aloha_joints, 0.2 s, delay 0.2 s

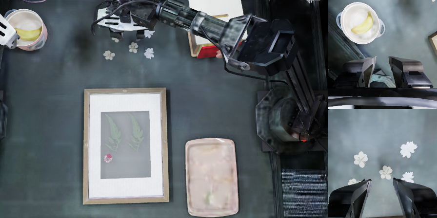R joints -28 41 -31 1 79 66, 247 12 59, -1 0 -100, -7 -100 0, 35. L joints 49 -18 32 0 75 -7, 187 303 167, 1 -1 -100, -57 -82 0, 24. Camera -79 -55 810, 14 -4 -99, -1 -100 4
[0.856, -0.307, 0.557, 0.000, 1.307, -0.121, 0.39, -0.494, 0.713, -0.548, 0.016, 1.385, 1.151, 0.57]

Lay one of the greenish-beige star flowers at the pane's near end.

[0.856, -0.307, 0.557, 0.000, 1.307, -0.121, 0.38, -0.489, 0.707, -0.510, 0.018, 1.353, 1.154, 0.58]
